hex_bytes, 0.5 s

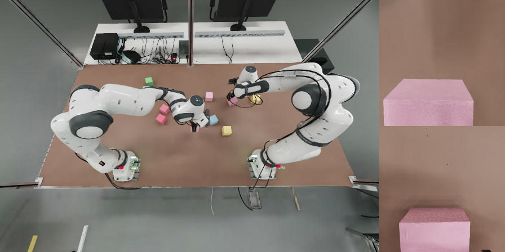R 392 966 627, 0 100 1, 96 0 28, 85. L 32 895 338, -2 100 -2, -3 -2 -100, 54. Camera 1031, 0 93 36, 100 0 0

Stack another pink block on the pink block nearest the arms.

80580789F7FD7F88047EC45B8518067F88017BBD67
